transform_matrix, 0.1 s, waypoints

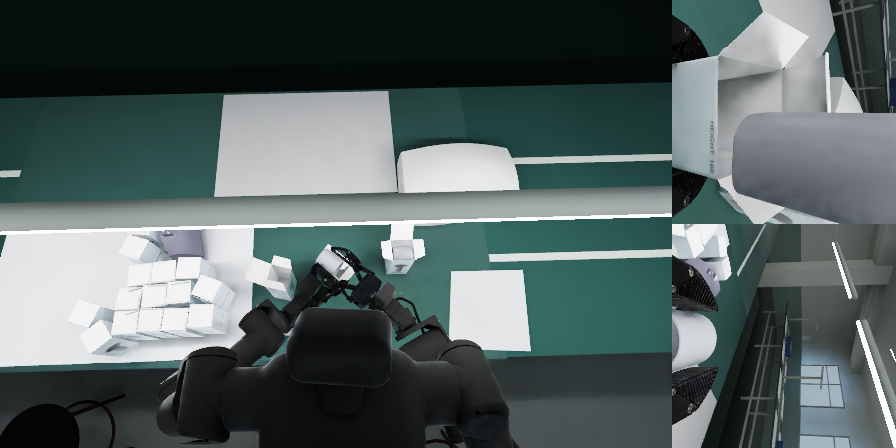R 318 23 381, 67 74 0, 74 -67 0, 50. L 360 -7 112, 67 -60 -43, -67 -75 0, 68. Camera 31 6 1362, 36 -1 -93, -3 -100 0
right matrix: 0.000 0.742 0.671 0.318 -0.002 -0.671 0.742 0.023 1.000 -0.001 0.002 0.381; gripper: 0.050
left matrix: 0.319 -0.667 0.673 0.360 -0.282 -0.745 -0.604 -0.007 0.905 0.002 -0.426 0.112; gripper: 0.068

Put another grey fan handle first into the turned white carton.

right matrix: -0.004 0.748 0.663 0.338 -0.001 -0.663 0.748 0.023 1.000 0.003 0.004 0.381; gripper: 0.037
left matrix: 0.318 -0.668 0.673 0.360 -0.283 -0.745 -0.605 -0.007 0.905 0.002 -0.426 0.112; gripper: 0.066
